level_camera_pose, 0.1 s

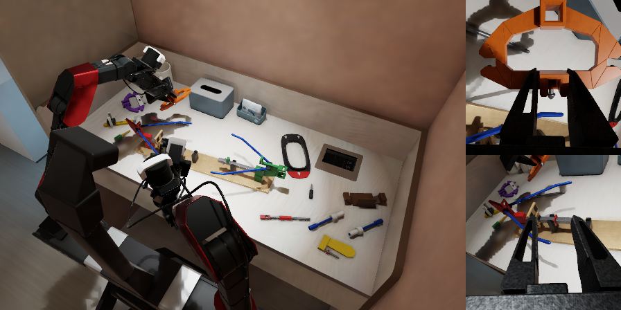R -165 645 603, -7 17 98, 94 33 1, 28. L -214 710 911, 41 80 44, 85 -51 14, 22. Camera 854, 0 74 67, 100 0 0
R459661401493517598594533501028 L447678478541580544585449514022

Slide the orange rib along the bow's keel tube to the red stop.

L449672470546579541577442525000
